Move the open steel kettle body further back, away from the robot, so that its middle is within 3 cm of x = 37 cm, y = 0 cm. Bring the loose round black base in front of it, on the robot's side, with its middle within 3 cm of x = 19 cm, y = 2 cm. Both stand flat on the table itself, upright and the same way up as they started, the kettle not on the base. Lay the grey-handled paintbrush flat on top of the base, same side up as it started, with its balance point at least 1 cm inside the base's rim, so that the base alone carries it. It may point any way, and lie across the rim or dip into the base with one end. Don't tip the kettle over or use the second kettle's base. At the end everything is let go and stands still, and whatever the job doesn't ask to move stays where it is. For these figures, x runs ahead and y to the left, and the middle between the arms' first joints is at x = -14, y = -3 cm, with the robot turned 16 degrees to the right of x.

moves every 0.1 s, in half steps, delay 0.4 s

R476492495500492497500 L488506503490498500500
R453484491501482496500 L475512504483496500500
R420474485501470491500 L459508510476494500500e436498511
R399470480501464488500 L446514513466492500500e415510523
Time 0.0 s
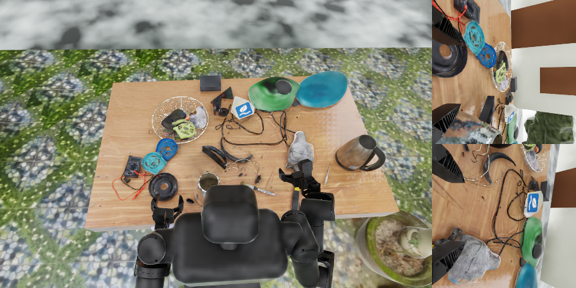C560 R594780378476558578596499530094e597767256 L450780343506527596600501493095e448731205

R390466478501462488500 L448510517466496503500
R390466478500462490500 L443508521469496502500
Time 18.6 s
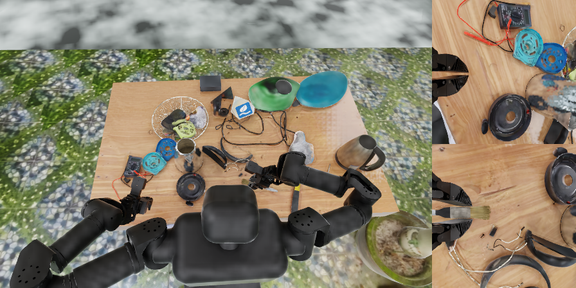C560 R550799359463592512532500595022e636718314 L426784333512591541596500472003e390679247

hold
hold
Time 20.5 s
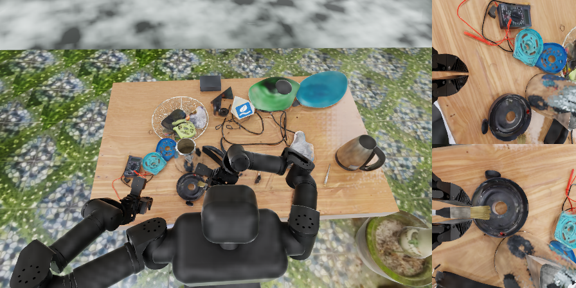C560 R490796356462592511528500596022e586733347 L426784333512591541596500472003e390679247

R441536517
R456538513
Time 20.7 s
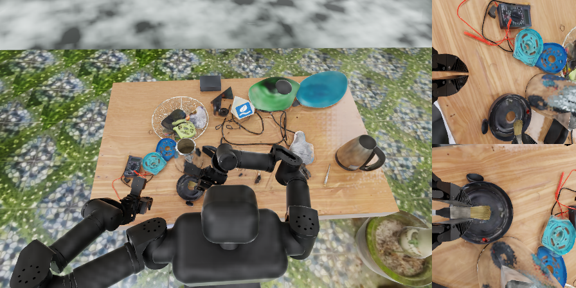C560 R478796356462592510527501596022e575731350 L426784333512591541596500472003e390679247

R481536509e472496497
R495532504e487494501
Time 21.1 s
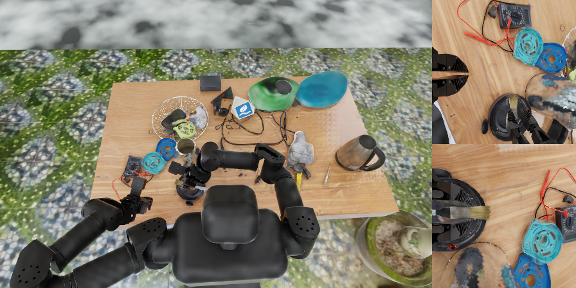C560 R461801360461592511527500596022e559729350 L426784333512591541596500472003e390679247

R503504502
R503502502
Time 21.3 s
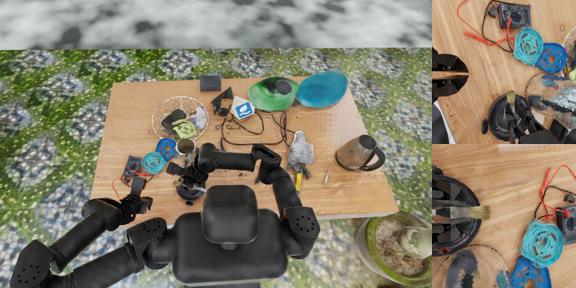C560 R460803360461592510527501596022e558729350 L426784333512591541596500472003e390679247

R503502502
R502504504
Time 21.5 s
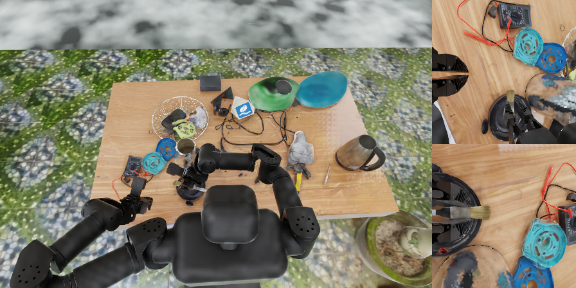C560 R460805360461592510527501596023e558729350 L426784333512591541596500472003e390679247

R502504501
R502502501
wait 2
R502502501500500497515
R502502501500500497515
R502502501501500498513
R497496498500500500506
R497496498e500506497
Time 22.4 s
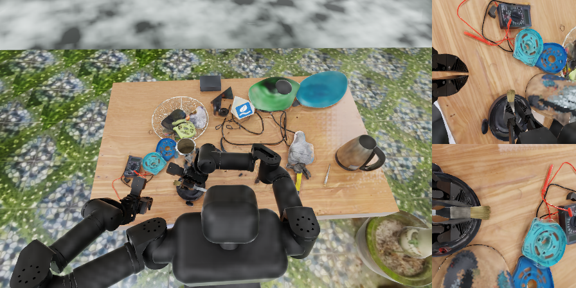C560 R460805360462592510527500596023e557728350 L426784333512591541596500472003e390679247

Re500508497
Re501510496
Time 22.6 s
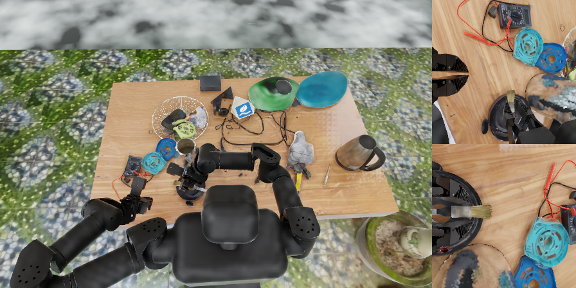C560 R461805361463592511527500596033e557727351 L426784333512591541596500472003e390679247

Re501512496
R507482497e508506499
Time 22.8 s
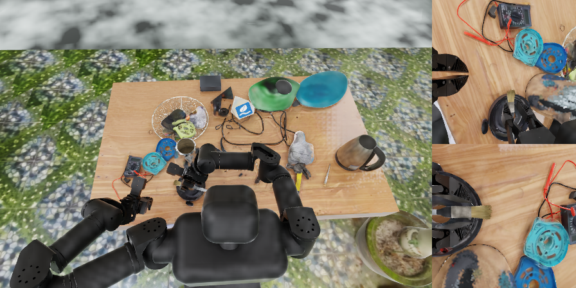C560 R461805361463592511527500596036e557727351 L426784333512591541596500472003e390679247

R512464497e516502502
R525442493
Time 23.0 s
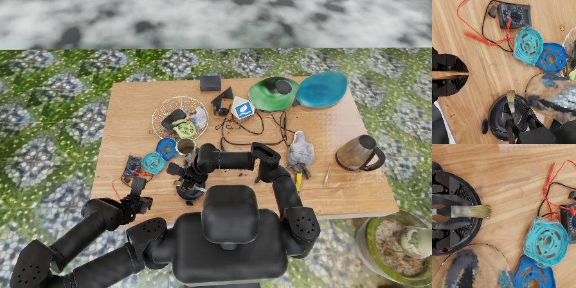C560 R461805361463592511527500596036e557727351 L426784333512591541596500472003e390679247

R536430491
R553434491
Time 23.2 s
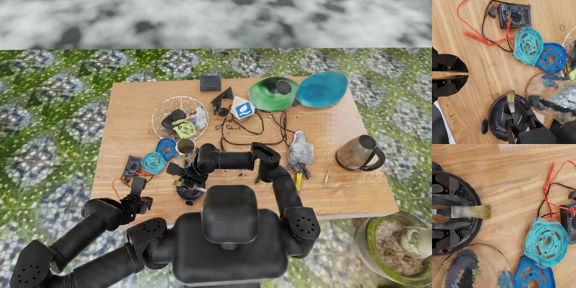C560 R461804360463592511527499596036e558727351 L426784333512591541596500472003e390679247

R568446484
R568464484
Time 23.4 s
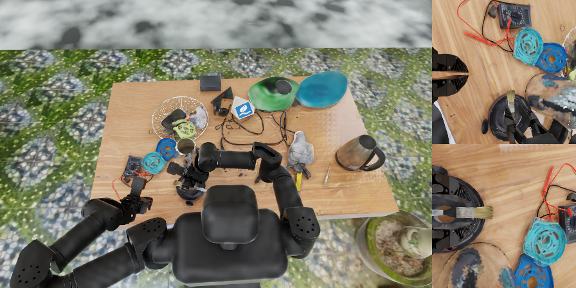C560 R464799359463593510527500596036e560726351 L426784333512591541596500472003e390679247

R556470486e563476505
R530482492e537480504
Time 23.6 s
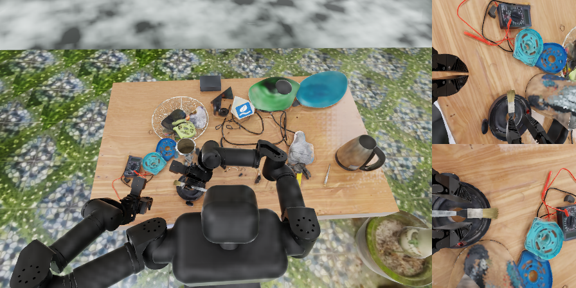C560 R467794358463592510527500596036e564725352 L426784333512591541596500472003e390679247

R512494501
hold
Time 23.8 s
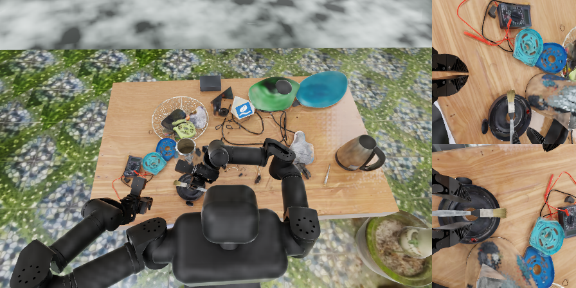C560 R475789356463592510528500596036e571723353 L426784333512591541596500472003e390679247

hold
hold
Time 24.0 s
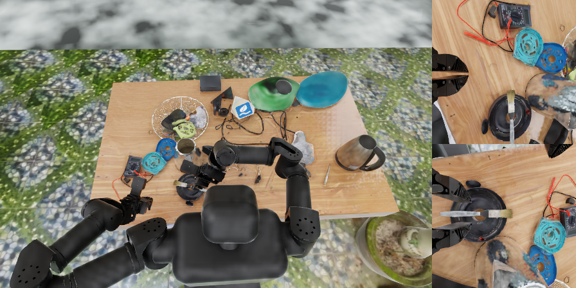C560 R479786355463592510527500596036e576722353 L426784333512591541596500472003e390679247

L500500500500500500532
L500500500500500500532
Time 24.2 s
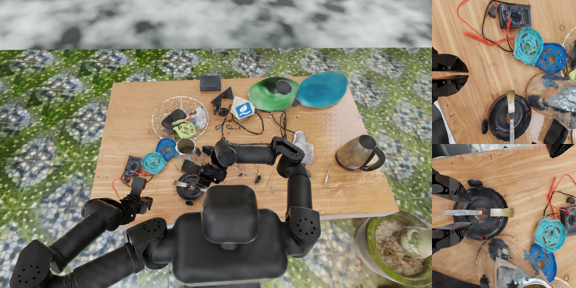C560 R480786355463592511527500596036e577721353 L426784333512591541596500472003e390679247

L500500500500500500524
L500500500500500500509
hold
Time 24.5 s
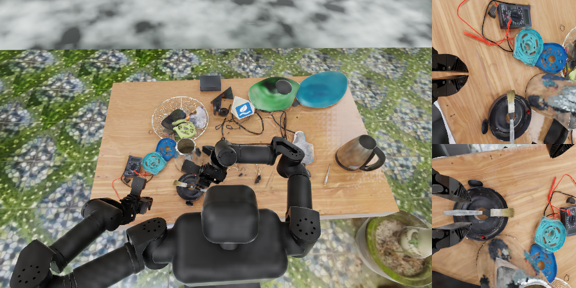C560 R480786355463592511527500596036e577721353 L426784333512591541596500472007e390679247

hold
hold
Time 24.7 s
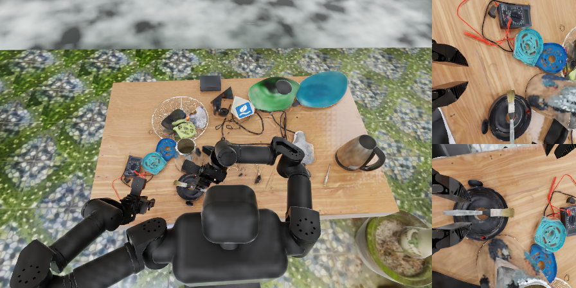C560 R480786355463592511527500596036e577721353 L426784333512591541596500472030e390679247

hold
hold
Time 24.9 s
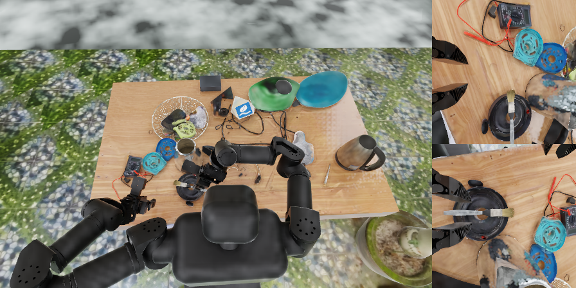C560 R480786355463592511527500596036e577721353 L426784333512591541596500472034e390679247

hold
hold
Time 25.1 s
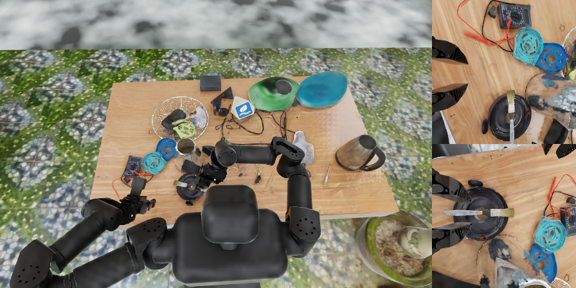C560 R480786355463592511527500596036e577721353 L426784333512591541596500472035e390679247

hold
hold
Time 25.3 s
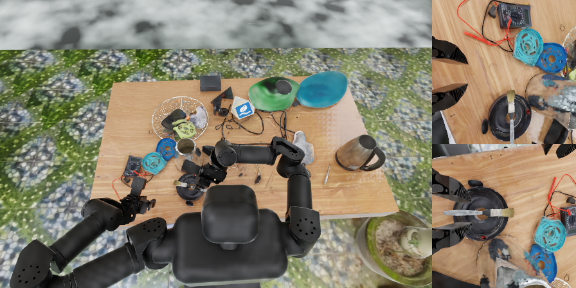C560 R480786355463592511527500596036e577721353 L426784333512591541596500472035e390679247

hold
hold
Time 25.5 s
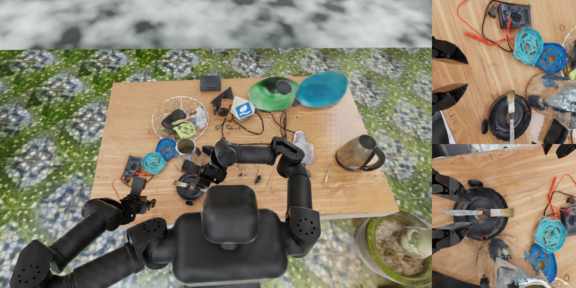C560 R480786355463592511527500596036e577721353 L426784333512591541596500472035e390679247

hold
hold
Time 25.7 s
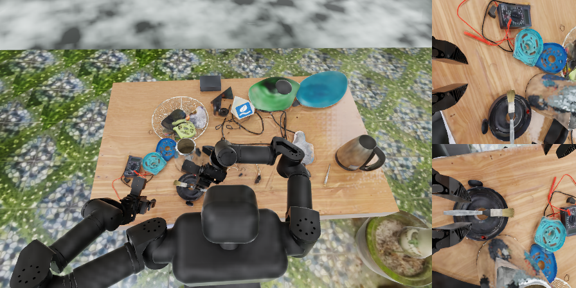C560 R480786355463592511527500596036e577721353 L426784333512591541596500472035e390679247

hold
hold
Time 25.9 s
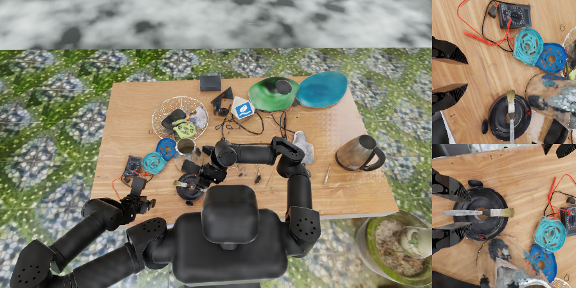C560 R480786355463592511527500596036e577721353 L426784333512591541596500472035e390679247

hold
hold
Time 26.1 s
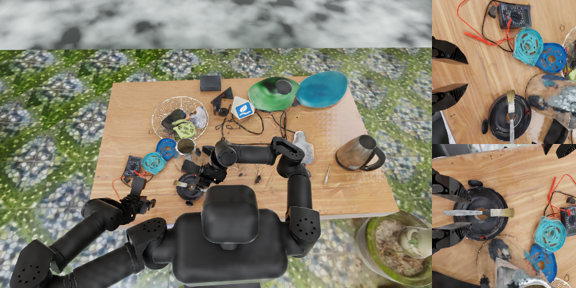C560 R480786355463592511527500596036e577721353 L426784333512591541596500472035e390679247

done
